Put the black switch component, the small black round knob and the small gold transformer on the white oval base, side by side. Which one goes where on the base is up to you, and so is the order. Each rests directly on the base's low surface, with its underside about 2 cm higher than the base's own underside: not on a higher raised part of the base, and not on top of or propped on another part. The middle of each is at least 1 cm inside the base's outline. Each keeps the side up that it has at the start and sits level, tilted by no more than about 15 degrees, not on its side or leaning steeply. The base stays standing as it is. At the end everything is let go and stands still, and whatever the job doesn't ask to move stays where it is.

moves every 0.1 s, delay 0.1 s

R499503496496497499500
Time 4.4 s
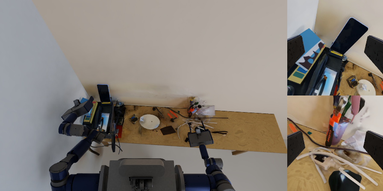C560 R605789355503535594594468508086e618772212 L413728371503562578589463526086e420748324

R498505491492493498500 L498501499
R496509484484487497487 L498502499
R495513477478483495487
R496514474476481494486e569465538
R493514473475479494489
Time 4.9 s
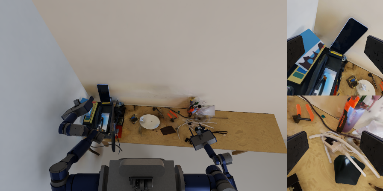C560 R602795345484563576586472541068e645760224 L413728371503562578589463526086e420748324

R494514473475479494492
R495514473475480495494
R495514474476480494500
R495513474477481494500
R498509481483486496500
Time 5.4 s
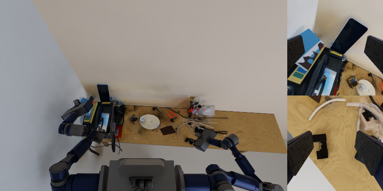C560 R599803330471591530561493579060e667741250 L413728371503562578589463526086e420748324

R498505487489491498500
R500503495495495498500
R500500499
hold
hold
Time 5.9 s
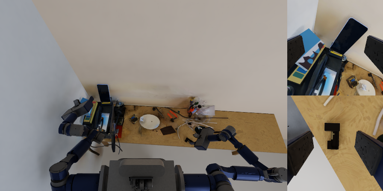C560 R599805327471594519554500584060e671727263 L413728371503562578589463526086e420748324

hold
R500509499500501500500
R499519498
R499529497500502500500
R500535498500503500500
R500526499
R500515500
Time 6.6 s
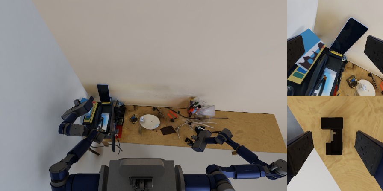C560 R599818326472594519557500582060e672722266 L413728371503562578589463526086e420748324

R500507499500500500460
R500501499500500500460
R500500500500500500463
R500500500500500500474
R500500500500500500475
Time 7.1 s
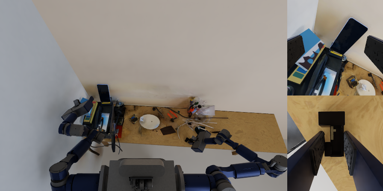C560 R599820326472594520557500582026e672719269 L413728371503562578589463526086e420748324

R500500499500500500475
R500500500
Re500497503
hold
hold
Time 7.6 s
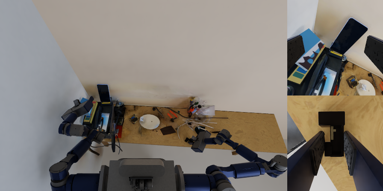C560 R599820326471594520557500582026e672720269 L413728371503562578589463526086e420748324

hold
R500489500
R500479500
R488467508500501500490
R476458515500503500490
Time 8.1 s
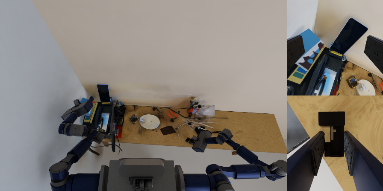C560 R598814326472594519558500582026e670720269 L413728371503562578589463526086e420748324

R464472525500504499490
R452488532500506499490
R448497532500507499490
R448501532500509499490
R449502533500510499490
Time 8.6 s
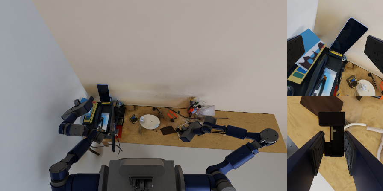C560 R572803344475594524571500571026e651696307 L413728371503562578589463526086e420748324

R447500534500510500490
R448501533500510499490e432485541
R448501533500510499490e429483534
R449503533500508499490
R451504532500507500490
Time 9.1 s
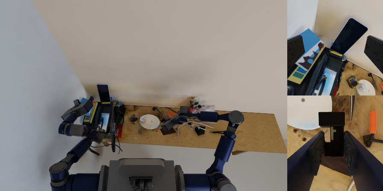C560 R544804363481594528583500556026e620691328 L413728371503562578589463526086e420748324

R465506523500505500490e451496510
R478508515e462491505
R491506508
R499501503
R502500501
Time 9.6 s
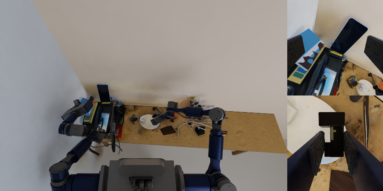C560 R532806370481594529585501552026e603692333 L413728371503562578589463526086e420748324

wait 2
R502506503
R503513504
R502515502e489501501
R501514501e486498501
R501511501
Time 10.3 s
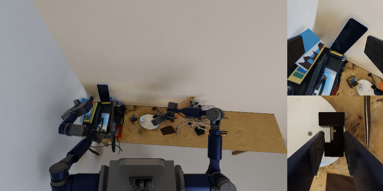C560 R534812371482594529585501552026e601693333 L413728371503562578589463526086e420748324

R500509500
R501505500501501500514
R501501501501501500514e494495499
R500500501500500500507e495496499
hold
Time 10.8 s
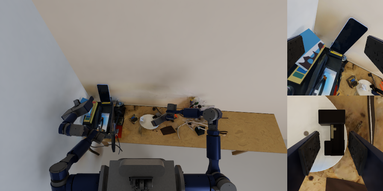C560 R534814371482594529586501551040e598692333 L413728371503562578589463526086e420748324

hold
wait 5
R500490500
R500480501
R497475519501505500500
R494474535502511500500e486488498
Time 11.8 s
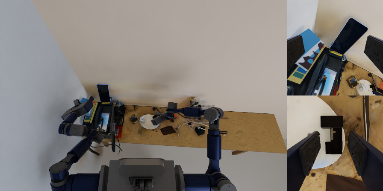C560 R534808374483594530588500548039e596689332 L413728371503562578589463526086e420748324

R492483538505521501505e469489498
R493494535507528501505
R493499532507528501500
R493499533506528501500
R495500527504519500500
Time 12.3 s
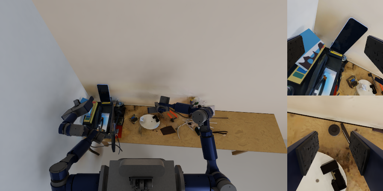C560 R530802394499589545600500502044e581688331 L413728371503562578589463526086e420748324

R496501519503512500500
R497500510502506501500
R499500502
Re496497498
Re496498498
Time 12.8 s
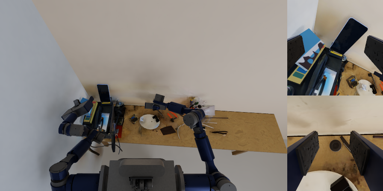C560 R529803399504588547600500491044e574692331 L413728371503562578589463526086e420748324

hold
hold
hold
hold
R500509500
R501519500
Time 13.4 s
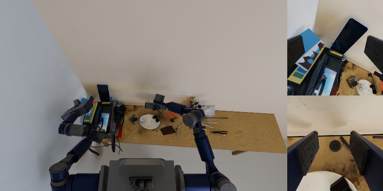C560 R529804399504588548600501491044e573694331 L413728371503562578589463526086e420748324

R501529500
R501535500
R501527499
R500516499e490508497
R499507500499500500460e491501497
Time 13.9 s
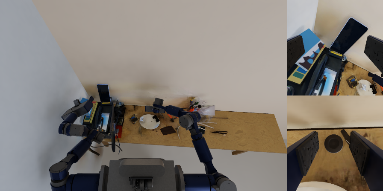C560 R530818399504588547600501491044e571702331 L413728371503562578589463526086e420748324

R500501500500500499460
R500500499500500500473
R500500500500500500473
R500500500500500500473
hold
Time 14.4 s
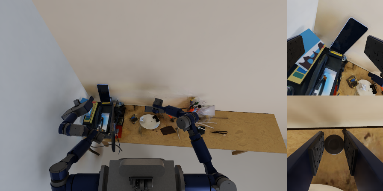C560 R529818399504588547600500491027e570700330 L413728371503562578589463526086e420748324

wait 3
R500490500
R500480500
R496466493500493500490
R492455487500487500490
R487469481501478500490
R484488475501470500490
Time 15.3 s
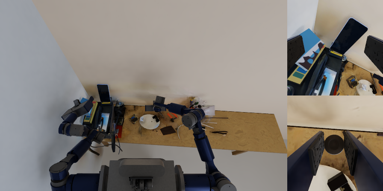C560 R527804395497588547600500506027e574689330 L413728371503562578589463526086e420748324

R483497472500469500490
R484501472500470501490
R488505478500479501490
R491509483500487500490
R495506491500493500490
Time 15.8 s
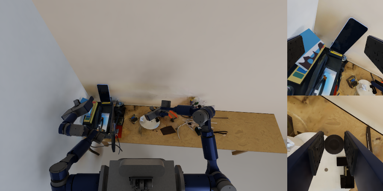C560 R518804381474588540584500555027e584683331 L413728371503562578589463526086e420748324

R499501498
hold
hold
hold
R500507500
R501513501
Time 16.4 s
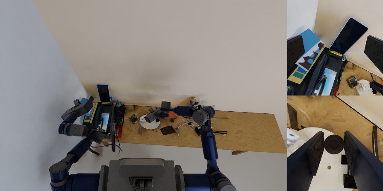C560 R518805380473588539583500556027e584685331 L413728371503562578589463526086e420748324

R501515501
R500515500
R500512499
R500508499e490501499
R500504500500500500514e491498498
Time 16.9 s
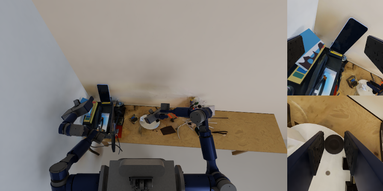C560 R518812380473588539583500556027e582689332 L413728371503562578589463526086e420748324

R500501500500500500514
R500500500500500500508
hold
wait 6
R500491500
R500481500
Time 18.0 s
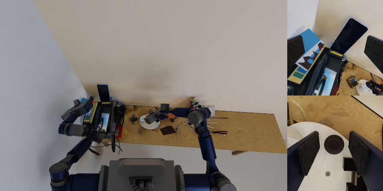C560 R518812380473588539583500556041e581687331 L413728371503562578589463526086e420748324

R500465500499500499505
R500451501499499499505
R479461498498497499523
R458476495497495498522
R446490492495493497524
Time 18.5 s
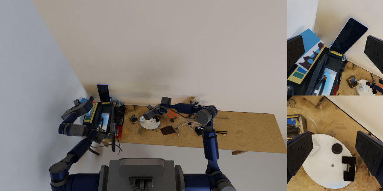C560 R509793379474590535580500560067e581682329 L413728371503562578589463526086e420748324

R442498490495493496518
R447509491496494497505
R452518491496494497500
R470520495497496498500
R485522495
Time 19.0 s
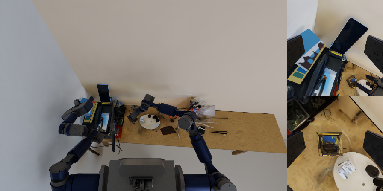C560 R483798375475594525572500569085e564695328 L413728371503562578589463526086e420748324

R495513498
R499502500
hold
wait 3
R500510500
R500520500
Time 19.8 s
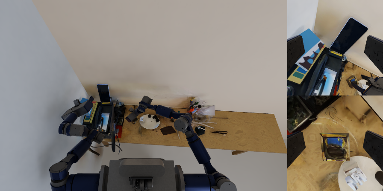C560 R483802376476594525572500569085e560702328 L413728371503562578589463526086e420748324

R500529500500499500500
R500535499
R500526499e491515495
R500515499e490504495
R499507499499499500460
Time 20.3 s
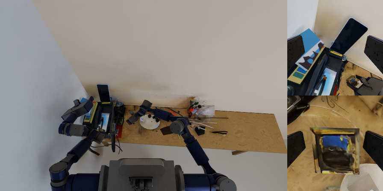C560 R483815375476594525572500570085e558710327 L413728371503562578589463526086e420748324

R500502500500499500460
R500499500500500500460
R500500500500500500460
R500501500500500500460
hold
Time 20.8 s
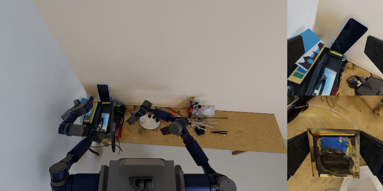C560 R483816375475594524571500570064e557709326 L413728371503562578589463526086e420748324

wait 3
R500493500
R500487500
R500475501
R500466501
R501456500500489500490e511467503
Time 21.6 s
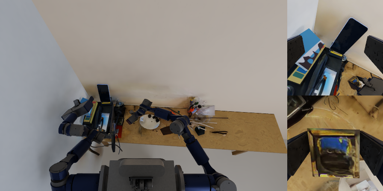C560 R483807375476594524570500571064e561703327 L413728371503562578589463526086e420748324

R502450499500477500490e520470506
R519465493500472501490
R537483485500469501490
R546492482500478500490
R551496481500487500490
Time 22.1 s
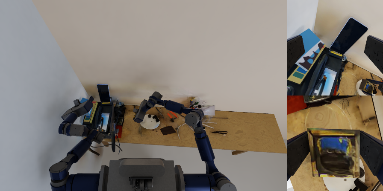C560 R494793369468594511532500595064e576691331 L413728371503562578589463526086e420748324

R544498484500493500490
R535498488
R524499491
R517500493
R507499497e504492497
